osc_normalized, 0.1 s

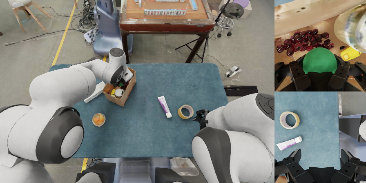R 323 -250 299, -4 2 -100, -100 2 4, 85. L 648 156 67, 1 5 -100, -80 59 2, 53. Camera 246 3 852, 40 4 -92, 9 -100 0

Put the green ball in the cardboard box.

[0.000, 0.000, 0.000, 0.000, 0.000, 0.000, -1.00, -0.001, 0.000, -0.015, 0.000, 0.000, 0.000, 0.69]
